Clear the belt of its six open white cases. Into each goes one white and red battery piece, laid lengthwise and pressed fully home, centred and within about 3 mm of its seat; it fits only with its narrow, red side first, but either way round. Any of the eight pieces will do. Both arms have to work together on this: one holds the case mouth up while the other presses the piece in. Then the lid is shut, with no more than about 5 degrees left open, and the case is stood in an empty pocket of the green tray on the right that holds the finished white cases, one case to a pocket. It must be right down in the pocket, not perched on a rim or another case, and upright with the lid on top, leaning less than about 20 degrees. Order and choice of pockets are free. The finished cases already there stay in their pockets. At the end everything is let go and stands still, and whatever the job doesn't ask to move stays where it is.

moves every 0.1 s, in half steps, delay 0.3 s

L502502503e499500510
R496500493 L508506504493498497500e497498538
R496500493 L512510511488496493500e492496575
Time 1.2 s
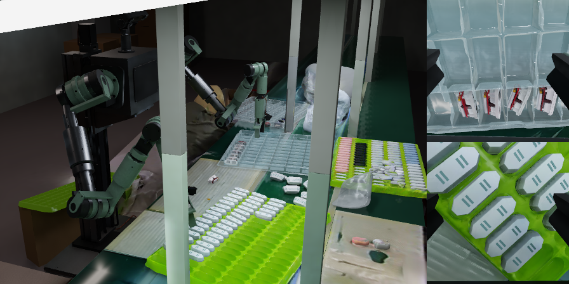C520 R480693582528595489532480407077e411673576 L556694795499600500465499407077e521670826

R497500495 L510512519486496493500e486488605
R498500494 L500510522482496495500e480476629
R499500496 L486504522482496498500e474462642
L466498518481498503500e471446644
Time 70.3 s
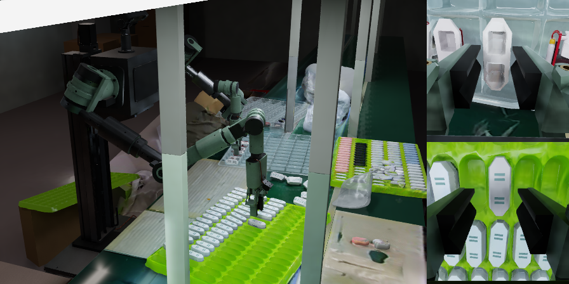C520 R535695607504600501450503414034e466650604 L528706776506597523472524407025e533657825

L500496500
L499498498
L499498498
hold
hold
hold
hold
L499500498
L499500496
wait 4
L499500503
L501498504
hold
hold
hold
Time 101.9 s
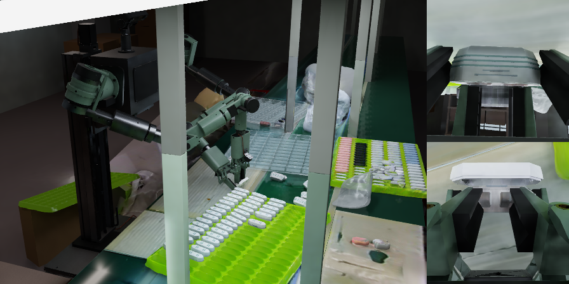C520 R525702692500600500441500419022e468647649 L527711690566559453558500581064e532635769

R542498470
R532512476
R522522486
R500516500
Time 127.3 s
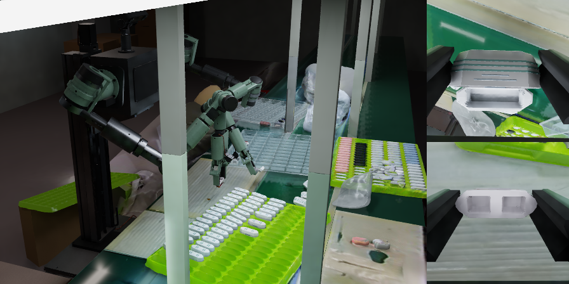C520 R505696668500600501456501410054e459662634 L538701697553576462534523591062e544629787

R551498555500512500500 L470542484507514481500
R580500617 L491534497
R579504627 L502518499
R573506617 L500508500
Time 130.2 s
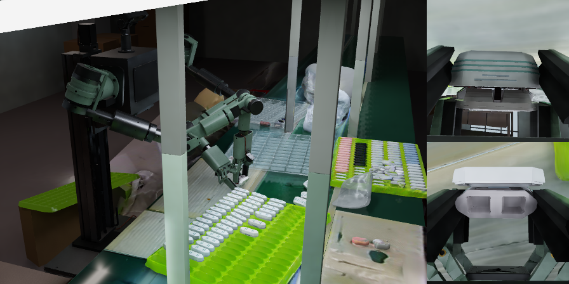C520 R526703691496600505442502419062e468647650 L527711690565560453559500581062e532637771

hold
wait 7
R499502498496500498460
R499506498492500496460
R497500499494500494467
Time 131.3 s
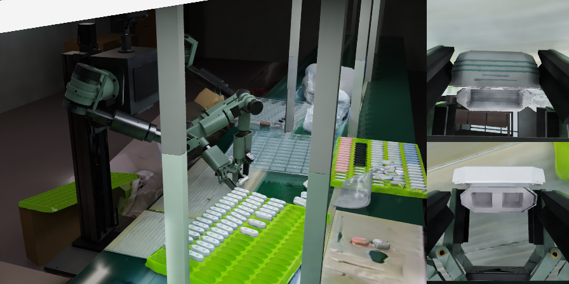C520 R526703691496600505442502419065e468647650 L527711690565560453559500581062e532637771

R497494499495500496487
hold
R500502500
R500508500
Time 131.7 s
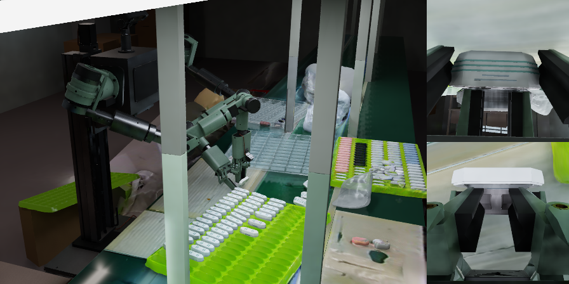C520 R526703691500600501442501419019e467648650 L527711690565560453559500581062e532637771

R500514500e502504489
R502506499e506500487
R500496500
R500482500
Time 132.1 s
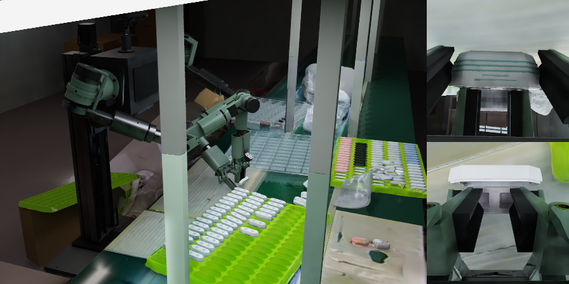C520 R526704690500600500442500419022e467648651 L527711690565560453559500581062e532637771

R500466500
R509466492
R522472486
R533488478
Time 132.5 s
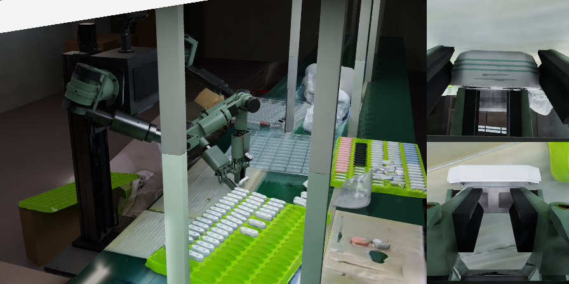C520 R526701690499600500442500419022e469647649 L527711690565560453559500581062e532637771

R539500472
R531512477
R520522487
R498516501
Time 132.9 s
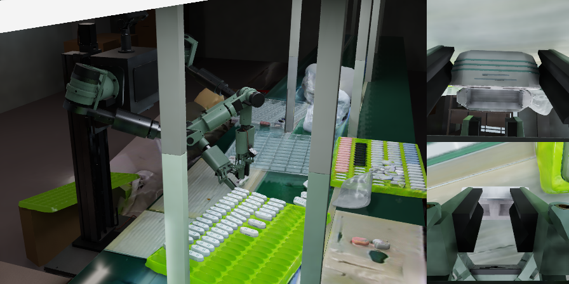C520 R530698687499600500442499419022e472643648 L527711690565560453559500581062e532637771

R478506514
R472502519
R469498523
R469502523
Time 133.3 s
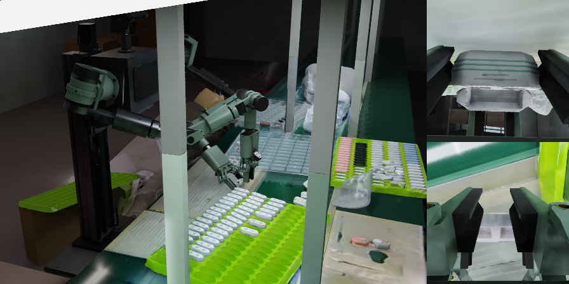C520 R533700685501600500442500419022e472643647 L527711690565560453559500581062e532637771

R473510520
R485512510
R494512502
R497502499
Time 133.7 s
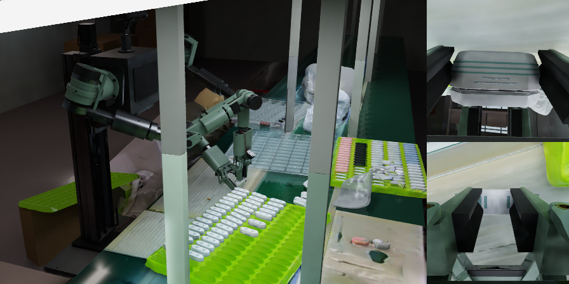C520 R527701690500600500442500419022e469646649 L527711690565560453559500581062e532637771

R498494501
R500484500
R500472500
R500482500
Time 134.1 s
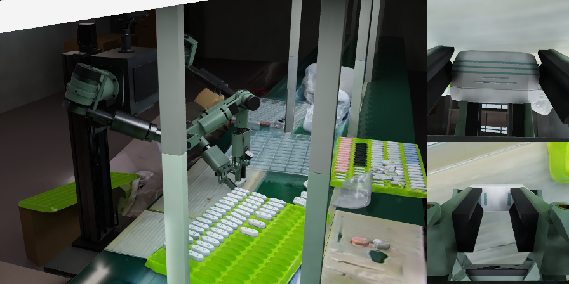C520 R526702690500600501442500419022e469647649 L527711690565560453559500581062e532637771

R500496500
hold
hold
hold
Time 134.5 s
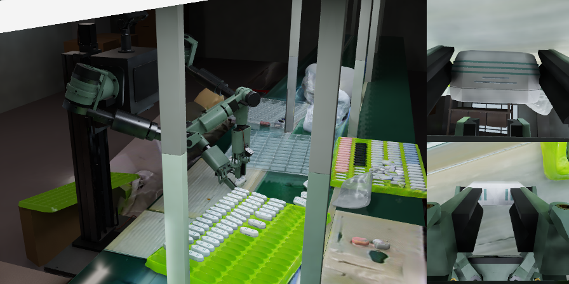C520 R526698690500600500442500419022e469646649 L527711690565560453559500581062e532637771

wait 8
L501504502502500499514
L501502502502500499513
L498502501500500500511
hold
hold
hold
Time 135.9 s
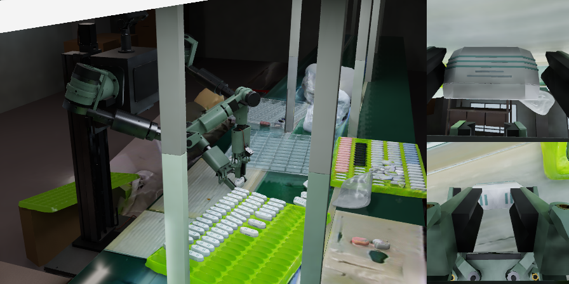C520 R526698690500600500442500419022e469646649 L527711690565560454558499581073e532637771

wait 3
L494494506
L488486511
R500496500500500500516 L473472525501498504500
R500492500500500500516 L460458538502496506500
R500486500500500500512 L480454571503480529500
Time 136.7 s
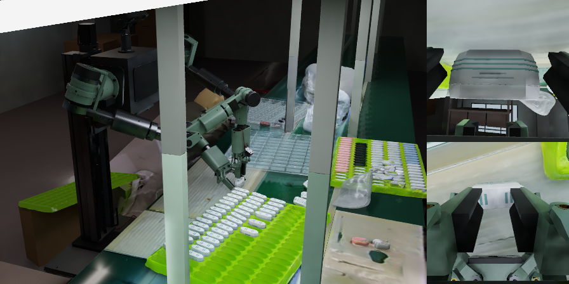C520 R526698690500600500442500419022e470645650 L526710691565560453559499581074e533637772

R500482500 L500456601504466553500
R500486500500478500500 L523466626510448565500
R500490500500458500500 L541476641517434573500e551500627
R502496499502430499500 L539476639518426567500e535504611
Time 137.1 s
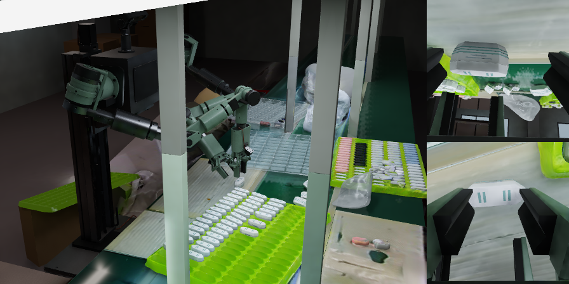C520 R526696690500600500442499419036e470645649 L521701706556575463546509588074e537636780

R502502499502404499500 L536478637521422561500
R502504499500400500500 L528484618511412538495
R500504500500400500500 L523490600502402518495
R500504500502400499500 L527498581499400506495
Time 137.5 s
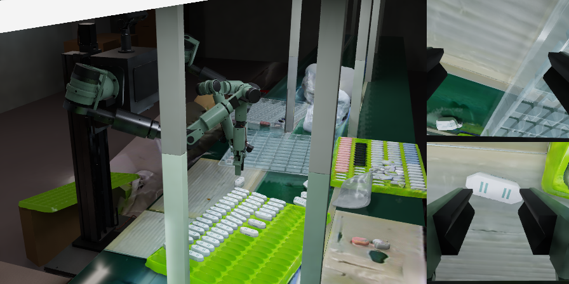C520 R525695691499600500493500400036e472643646 L528696736521598497488505599074e545636802

R502504499502402499500 L535500568497396499491
R502508499499426498500 L541500562498398497491
R500514500499450498500 L547502560498398494491e484530537
R500510500500476500500 L539500570500396493491e480534539
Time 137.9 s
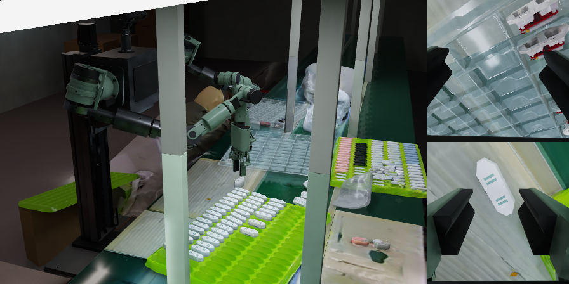C520 R525696690500600500559501419036e474642642 L534695753511599508427503568068e546638814

R500506500 L530502581502396492491
L515502595502398489491
Re493508512 L503502606503398486491
Re492508513 L482510615504398485491
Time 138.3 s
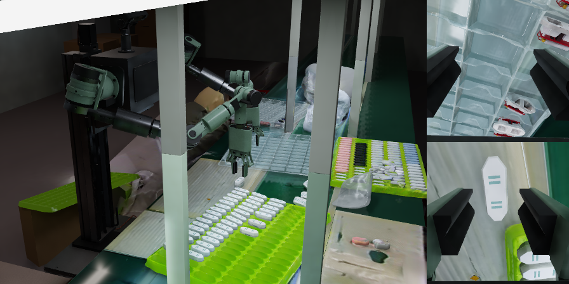C520 R525698691500600500581500442036e474642641 L543695769507599515402509483050e541646825

L465516624506398484491
L460524606506420487491
L459530583503442491491e455520573
L472524545501470494491e475504553
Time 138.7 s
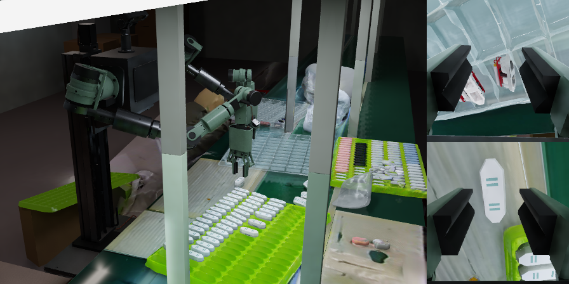C520 R526698691501600500581499442037e473643642 L540696794503597522447521417038e534652839

L487516516502494499500
L495510503
hold
hold
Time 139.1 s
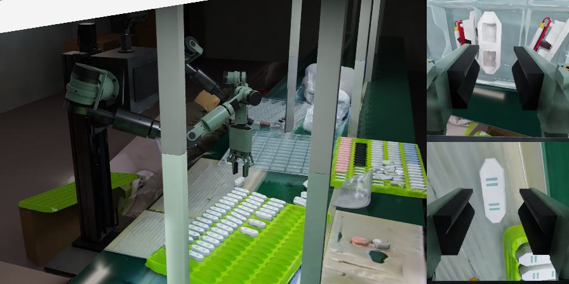C520 R526698691501600500581499442037e473643642 L535701805502597525471524407027e527656850

hold
R497512499500494500500 L507502510501498497500
R496524501500486500500 L514502517
R496530501500490500500 L511502512499500498500
R498534501500494500500 L506502506
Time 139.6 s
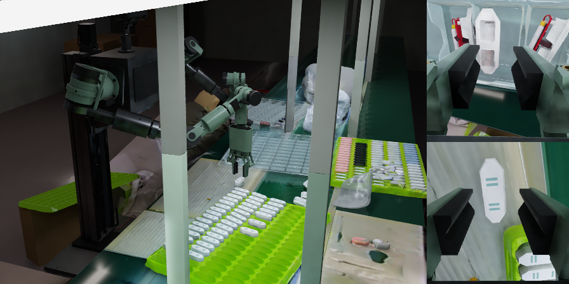C520 R526698690501600500582499442037e473643643 L534701805502597525472524407027e527656851

R499530498
R499522498
R500512500500500500495
R498504501500500500495e494504509
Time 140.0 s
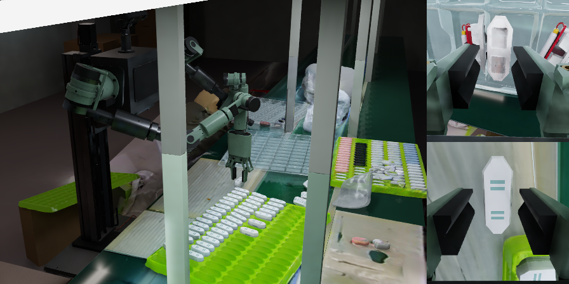C520 R525705691501600500586500449037e471646642 L536702808503597524472524407027e526655854

R500500500500500500495e497504509
R500500500500500500491
R500500500500500500491
R500500500500500500491
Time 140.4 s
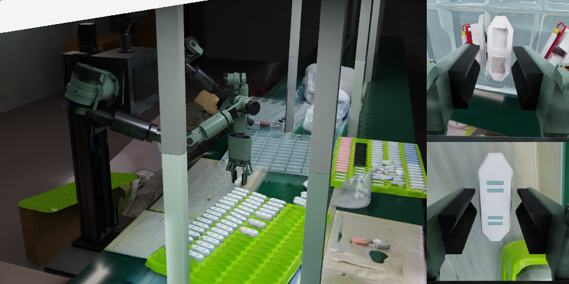C520 R525707691501600500586499449032e470648642 L536702808503597524472524407027e526655854

R500500500500500500491
R500500500500500500495
R500500500500500500495
R500500500500500500495
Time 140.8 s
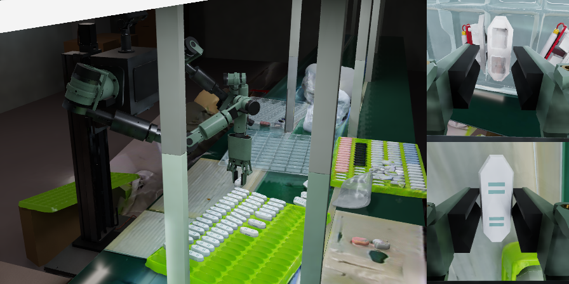C520 R525707690501600500586499449025e470648643 L536702808503597524472524407027e526655854

R500500500500500500506
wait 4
R500488500 L502490496497500499500
R501478502 L504480492493500500500
R499454491501504502500 L509474470474498508514
R500430481500510500500 L512472449456498513514
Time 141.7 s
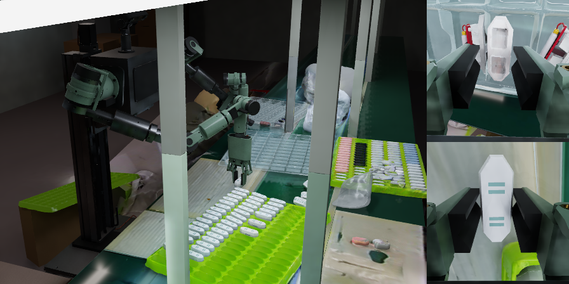C520 R525706690500600500586500449025e471647642 L536701807503597524473523407027e526655855

R499442433500528500500 L491482443444498513510
R495462391500544500500 L469494442438498515500
R493482363500552500500 L464506459454498514500
R494494353500556500500e476538427 L465514475471498510500
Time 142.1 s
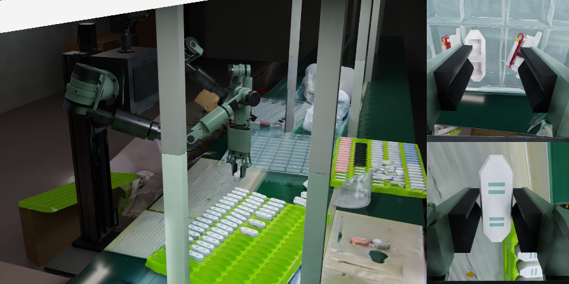C520 R525694685501600501580500440025e472646638 L537696797496600493472492404039e521655862

R492500350498558501500e472536432 L477512487486500504500
R490502351498558501500 L492508496
R492502357500554500500
R492502364500552500500
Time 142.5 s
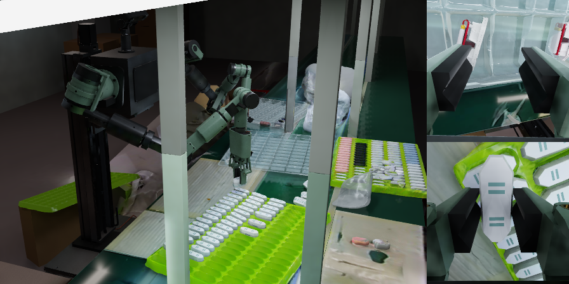C520 R523692654500600500548500412025e469651623 L531698791489594469474467409039e508660872

R491502360500556500500
R492500354500558500500
R491502352500558500500
R491504352500558500500
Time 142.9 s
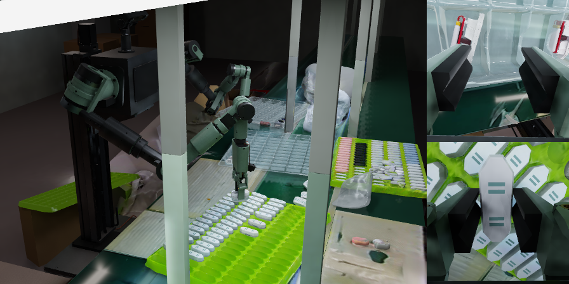C520 R522692624501600501508501400025e463654607 L531698791489594468474467409039e507661872

R490514358500554500500
R491522367500552500500
R495522412500534500500
R496518455500516500500
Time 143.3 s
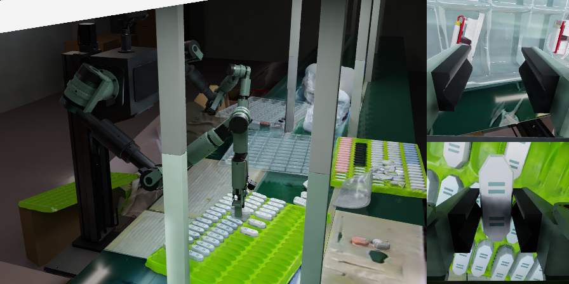C520 R520693596501600501470501405025e459654594 L531698791489594468474467409039e507661872

R498510482500508500500
R499502496
hold
hold
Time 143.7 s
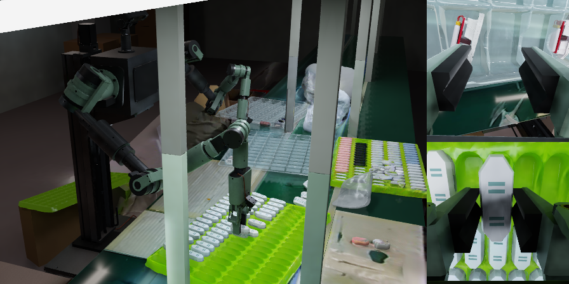C520 R519697580501600501449501414025e455654587 L531698791489594468474467409039e507661872

R502512499496500501490
R503524501494498502490
R501532502
R500538500
R500534500
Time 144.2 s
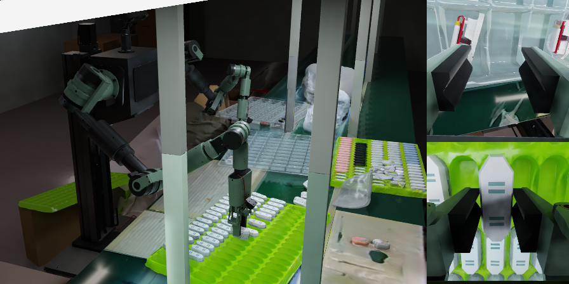C520 R519699579500600498449499414025e454655587 L531698791489594468474467409039e507661872

R500528500
R500516500500500500514
R498504501500500500511
R501500502500500500509
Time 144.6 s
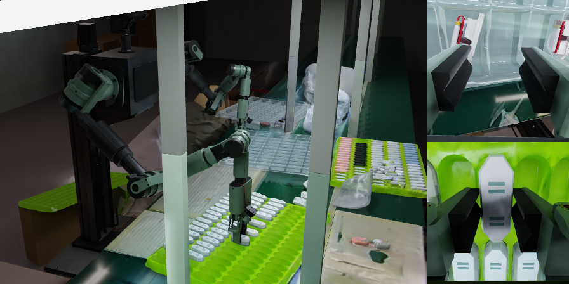C520 R520706579500600498449499414025e452658588 L531698791489594468474467409039e507661872

hold
R500482500
R500464500
R500450500
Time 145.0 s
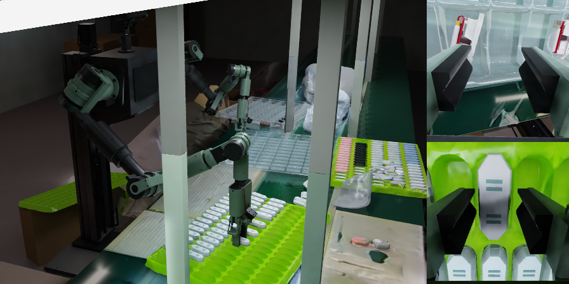C520 R519707579500600498449498414034e452658588 L531698791489594468474467409039e507661872

R500440500
R503464501
R502490499
hold
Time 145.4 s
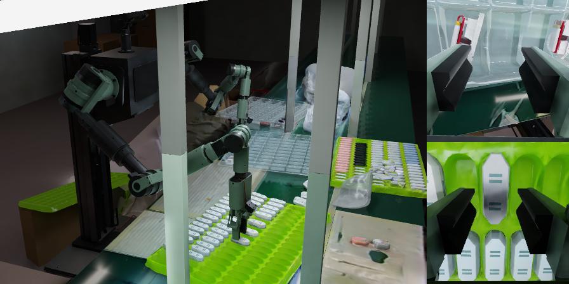C520 R519698579500600498449498414034e454655588 L531698791489594468474467409039e507661872

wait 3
R505498526503492498500
R508494552508484497500
R515490591513472494500
R520488621517462493500
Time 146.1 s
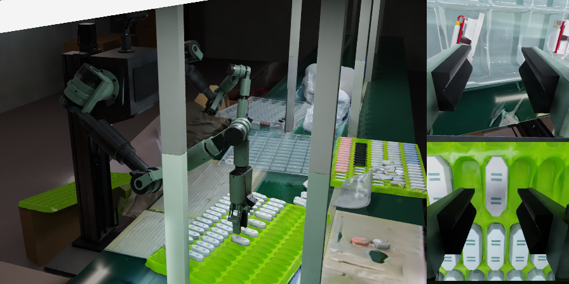C520 R520695581501600499451499413034e456654589 L531698791489594468474467409039e507661872

R521492640521456491500
R523494648520452487500
R524498652519452485500
R522498653521454484500
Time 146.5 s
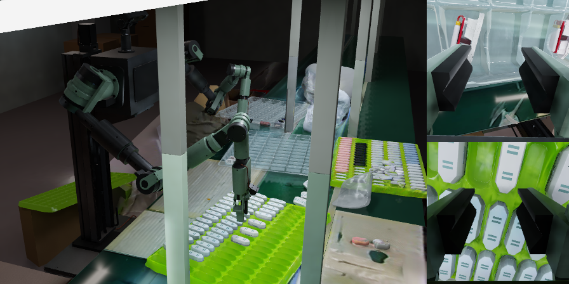C520 R523694601504599509472510405034e458655595 L531698791489594468474467409039e507661872

R522498646519456482500
R521500637517458482500
R520500643516458480500
R522500649516456477500
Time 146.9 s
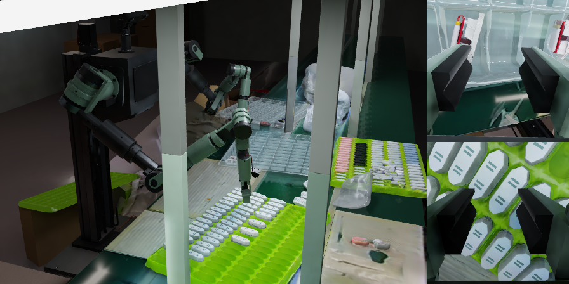C520 R528693634509596526509526404034e460658608 L531698791489594468474467409039e507661872

R522500653517456475500
R521498652517458472500
R521498644516462473500
R520500638516464473500
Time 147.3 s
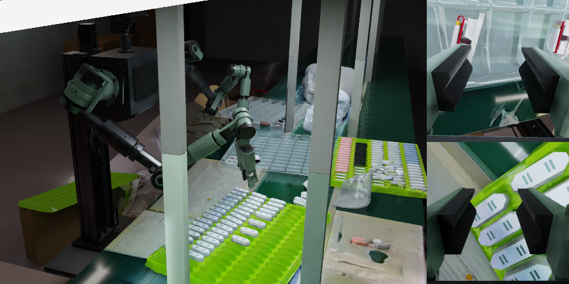C520 R534692669514589543550532419034e459661622 L531698791489594468474467409039e507661872

R520498643515464468500
R522498649514464467500
R521504652513464465500
R521508652515466464500
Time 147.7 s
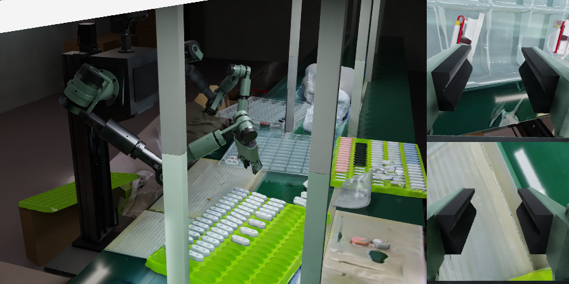C520 R539692700519579558577525442034e458662634 L531698791489594468474467409039e507661872

R518510632513472470500e503490534
R516514612510478475500e509486525
R512514569504486485500
R507510539501496494500
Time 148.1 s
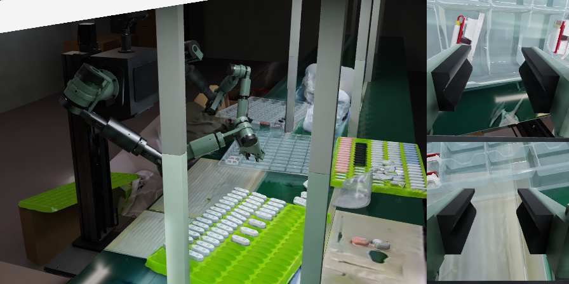C520 R542694732521567571594507466034e457662644 L531698791489594468474467409039e507661872

R504504517
R501500504
hold
hold
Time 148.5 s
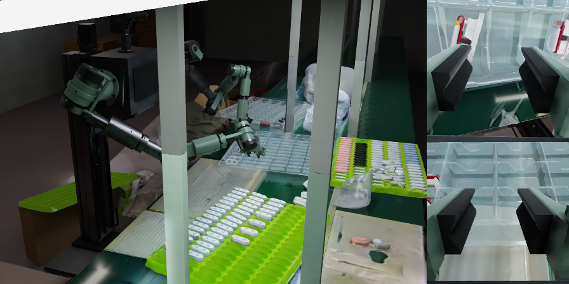C520 R545696742522564573596500471034e458660648 L531698791489594468474467409039e507661872

R503510508500498500500
R504518514
R508522519503498501500
R509524521
R504524514
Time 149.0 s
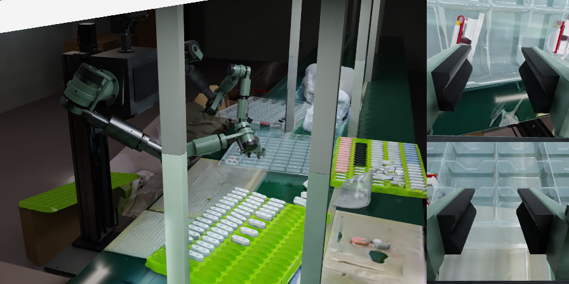C520 R545698743522565573596500472034e458659649 L531698791489594468474467409039e507661872

R503522508e510494493
R501520502e509494489
R502518499
R500510500500498500492
